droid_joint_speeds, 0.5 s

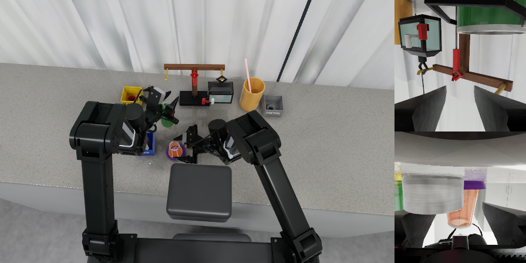R joints 28 152 70 53 -59 -29, 353 101 39, 0 96 -28, -100 -1 -2, 72. L joints -6 134 51 76 31 4, 498 112 171, 80 -59 -10, 60 80 -2, 36. Camera -17 17 920, 45 1 -89, 2 -100 0

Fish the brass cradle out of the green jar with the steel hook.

[0.00, 0.00, 0.00, 0.00, 0.00, 0.00, 0.14, -0.11, 0.44, 0.54, 0.11, -0.01, -0.07, 0.58]
